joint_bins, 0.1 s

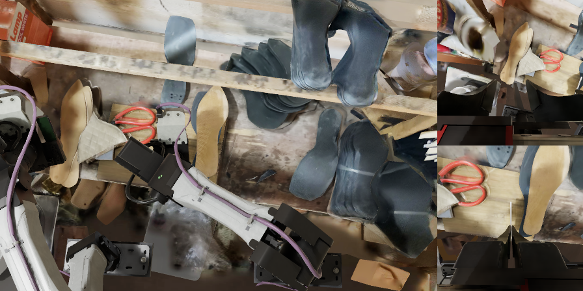R joints 61 103 75 -43 30 51, 238 70 78, 57 0 -82, 7 -100 5, 2. L joints 34 59 56 -47 12 15, 229 353 178, 63 18 -75, 27 -96 -1, 71. Camera 56 -36 983, 24 1 -97, 5 -100 0

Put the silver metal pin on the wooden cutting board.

128 130 128 130 129 129 0 128 128 128 128 128 128 211
